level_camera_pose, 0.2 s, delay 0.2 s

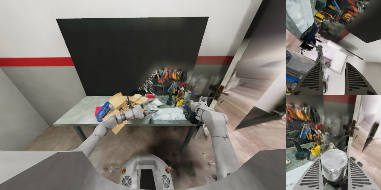R 501 475 613, 46 45 77, 86 -1 -51, 84. L 92 393 523, 92 -13 36, -28 -86 41, 77. Base. Camera 703, 0 49 87, 100 1 0
R625619403546545577586499449084 L523598381592487536472414541077 B500500500

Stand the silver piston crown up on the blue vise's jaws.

R628620403546545577586499449044 L523598380593487535472413541078
